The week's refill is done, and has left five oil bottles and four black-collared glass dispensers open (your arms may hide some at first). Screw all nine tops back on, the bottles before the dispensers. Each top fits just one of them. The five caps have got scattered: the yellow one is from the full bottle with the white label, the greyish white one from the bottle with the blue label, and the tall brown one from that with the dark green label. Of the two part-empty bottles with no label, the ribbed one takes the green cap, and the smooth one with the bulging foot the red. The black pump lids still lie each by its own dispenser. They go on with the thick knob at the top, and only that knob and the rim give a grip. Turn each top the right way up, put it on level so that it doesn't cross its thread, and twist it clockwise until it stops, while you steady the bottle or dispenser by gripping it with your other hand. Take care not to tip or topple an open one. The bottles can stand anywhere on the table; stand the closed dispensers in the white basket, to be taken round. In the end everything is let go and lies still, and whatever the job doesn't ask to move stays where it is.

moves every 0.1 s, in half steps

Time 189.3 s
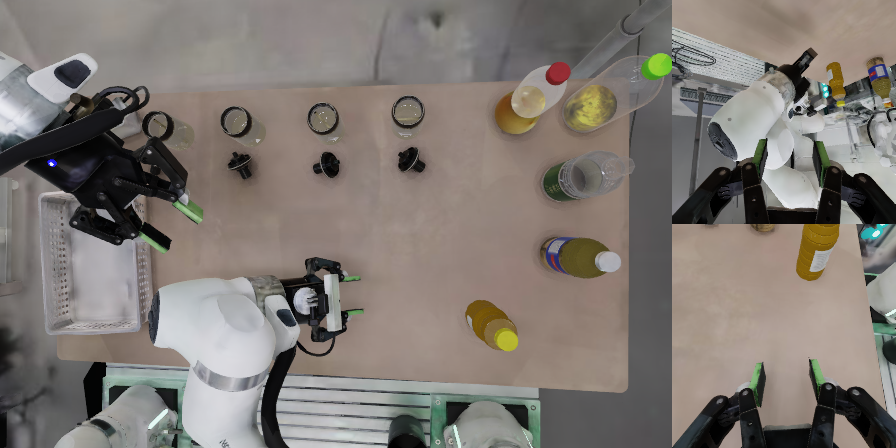C583 R486692221568574499512489401050e525586162 L437624249553564444579488560050e355590180

R445504486496494514500 L491490496486498488500
R426502476496492516500 L478492500479496483500
R453498483496494509500 L483496504486498488500
R454500485498496510500e489502489 L489496500487498490500
R442502482496494514500e488502488 L490492498486498488500
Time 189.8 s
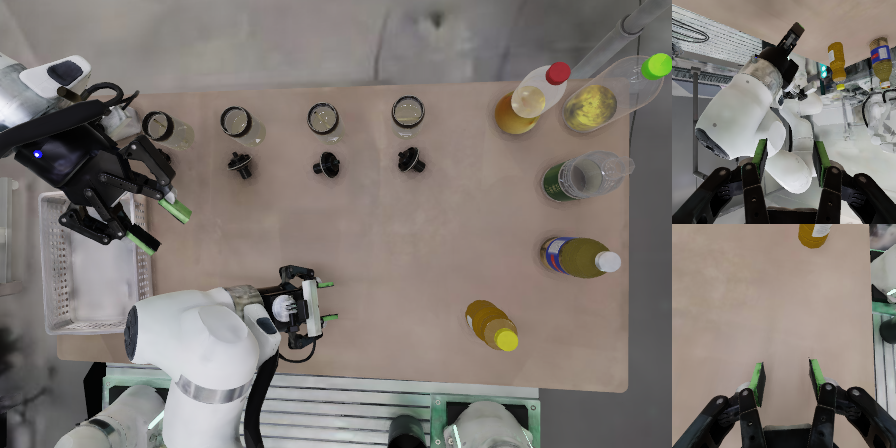C583 R472694217558581501518488402050e523587161 L434622249560550438576488564050e352591182

R425502473498490516500 L480494502479498483500
R455498483498494510500 L485498505486498488500
R456500490497496512500 L490498502487498490500
R442502482496494514500 L489494500486498488500
R424502475496492516500 L478498502479498483500
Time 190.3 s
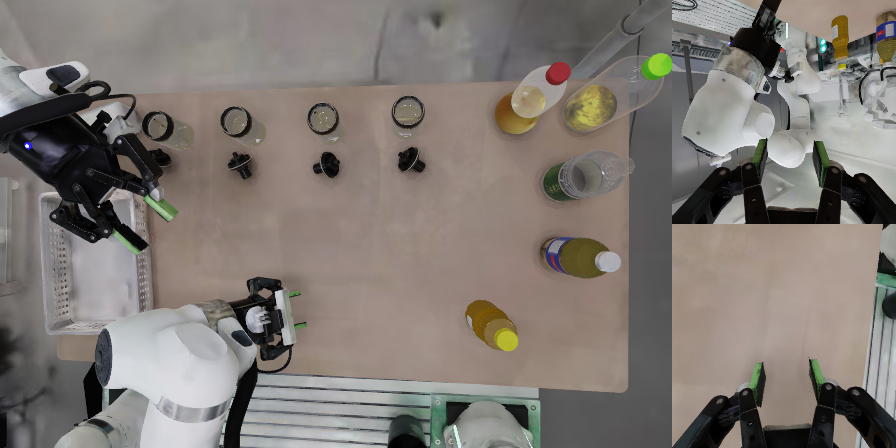C583 R456695212548588502525489404050e521587160 L429621249566532433573489567050e349592184

R454500481497494507500 L483502504486498488500
R455500488498494510500 L490500502487498490500
R444500483496492514500 L488496502486498488500
R425502473497492518500 L479500504478496484500
R453500483498496510500 L482504506486498488500e498506510
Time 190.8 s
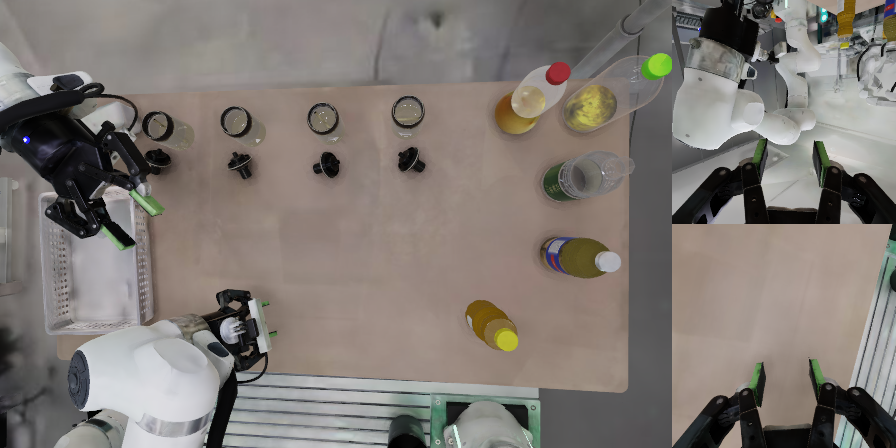C583 R443696208538593503531490405050e518589160 L425622250570516431571491570050e346594187

R454502485498494510500 L490502504488498488500e501506507
R442500482497492512500 L490500502486498488500
R424502475496492516500 L480506507478496484500
R453500483498494510500 L482506506485498489500
R456500486497494512500 L490504504487498490500
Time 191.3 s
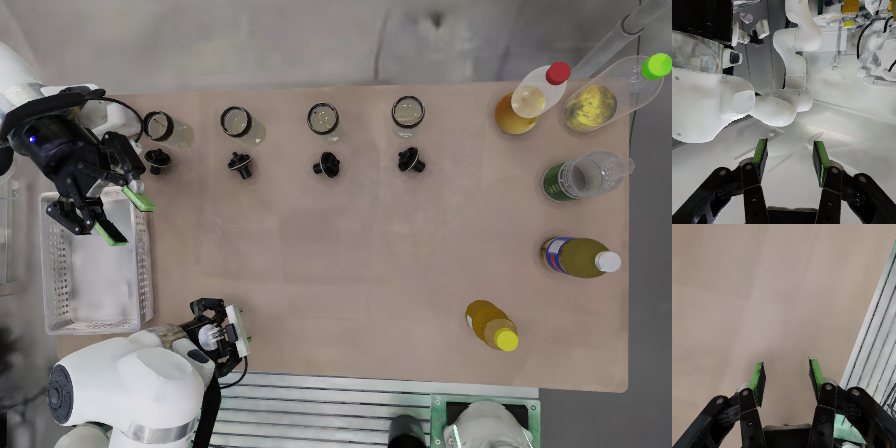C583 R429698204528596503536492407050e514591160 L421624251572499431569493572050e344596189

R445500481496492514500 L488502504486498488500
R426502474496492516500 L478510506479496483500
R450502484498494510500 L482508508486498488500
R452500484498494510500 L489504506487498490500
R445498481498492514500 L489500506486498488500
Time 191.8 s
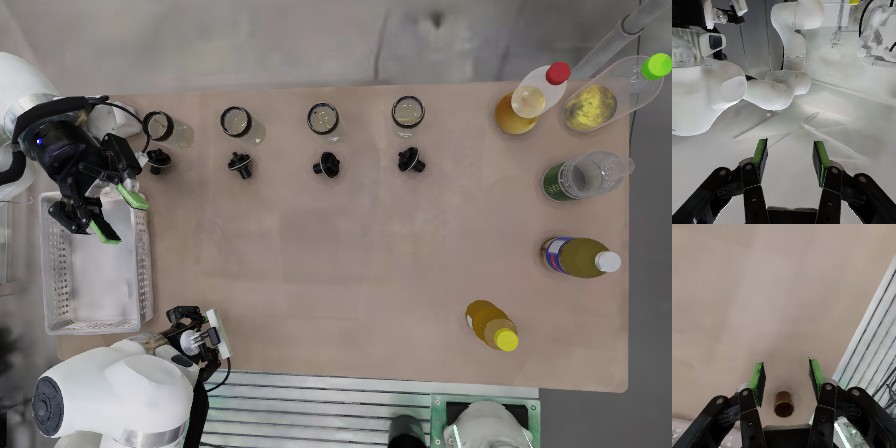C583 R415699199515599502542496409050e511593161 L417625251573481434567496574050e342598192

R431500473498492516500 L480508507481498483500
R453502483498494510500 L482510506486498488500
R463498489497494507500 L490502504490498492500
R463496489497494507500 L494498504490498494500
R463498485499496508500 L492502503488498493500
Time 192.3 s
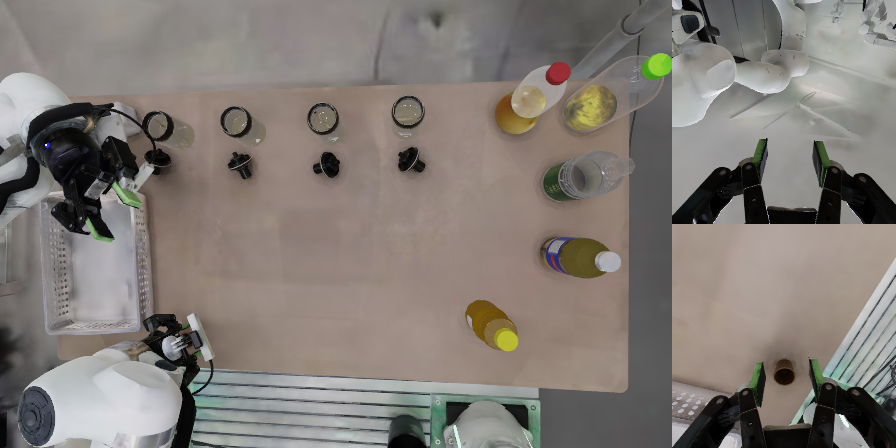C583 R404700196506600501546498411050e508595162 L414626252571468438565498576050e340600194

R470500488500496506500 L491506505490498492500
R478498491 L494502504494500493500
R482496492498496504500 L494500504
R482496492 L497500503495500496500
R483496493498496504500 L496500505495498496500
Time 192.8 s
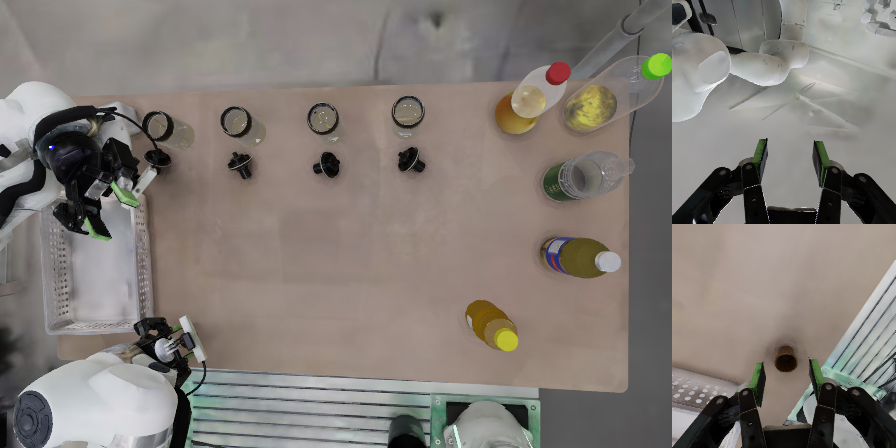C583 R398701194501600500548500412050e506597162 L412627253570461440565499576050e339602195

R483496493 L496502505495498496500
R483498493498496504500 L495502502495498496500
R490496494 L497500503
R495496496
R499496497
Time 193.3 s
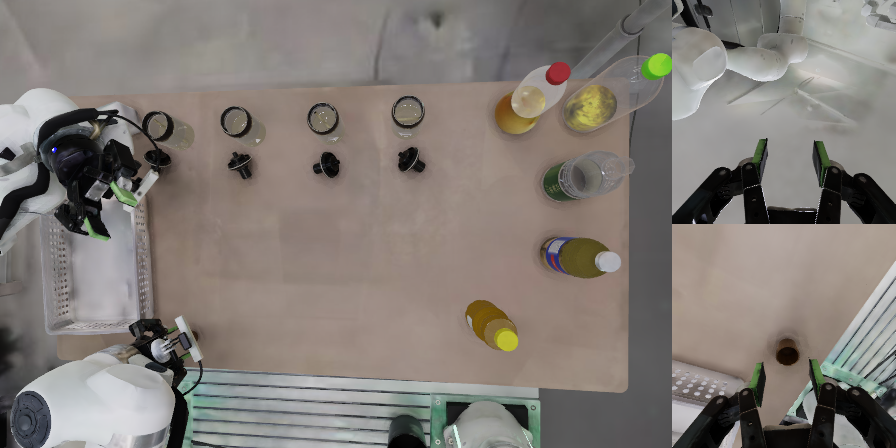C583 R395701193499600500549500413050e505598163 L411628253570458442564500577050e338602195

R500496496
R499496497
R499494497
R499494497
R501496498
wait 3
R503530499
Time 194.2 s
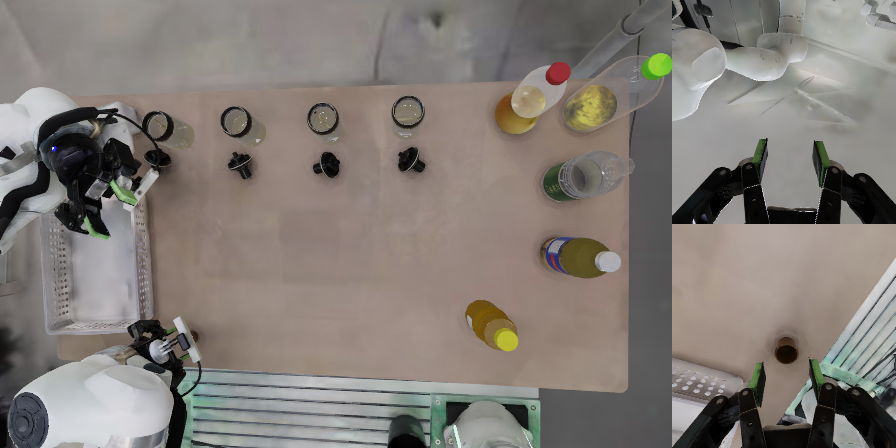C583 R395700193499600500550500413050e505598162 L411627253570458442564500577050e338602195

R503560499502500501500
R498554499
R495534502
R497514501
R501520503
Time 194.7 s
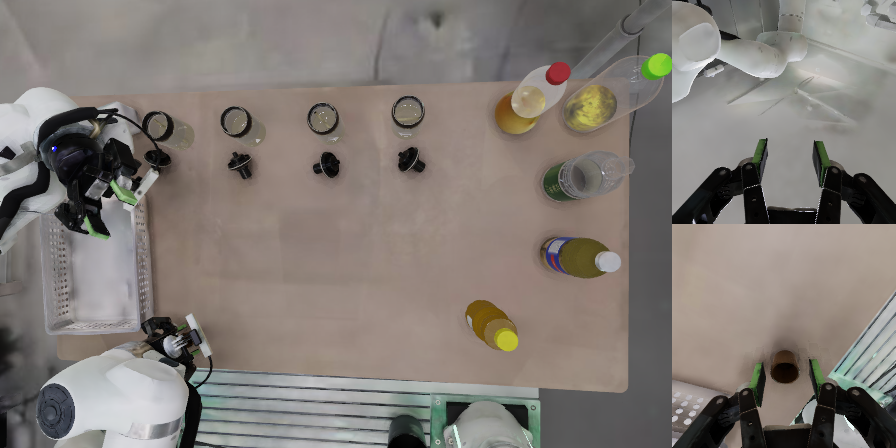C583 R396710192499600500550500413050e503600163 L411627253570458442564500577050e338602195

R499522502
R497510501
hold
R497502501502502501460
R498502504502502501460
